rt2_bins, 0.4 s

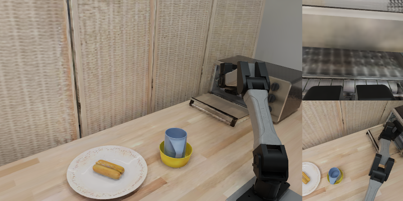R 423 -507 74, 4 -95 -32, -100 -6 4, 0. Camera -177 596 557, 70 -58 -42, -62 -78 4

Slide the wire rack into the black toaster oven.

0 120 162 126 127 129 140 255
